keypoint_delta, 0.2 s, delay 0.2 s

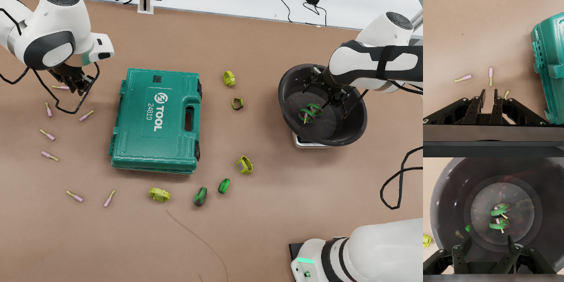R 493 712 531, 0 100 1, 75 1 -66, 78. L -265 782 510, 0 100 0, 95 0 -32, 23. Camera 851, 18 89 43, 98 -20 0

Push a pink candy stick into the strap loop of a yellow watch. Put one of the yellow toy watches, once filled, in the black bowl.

R405476553510500503487499492 L500500500505499499496500501
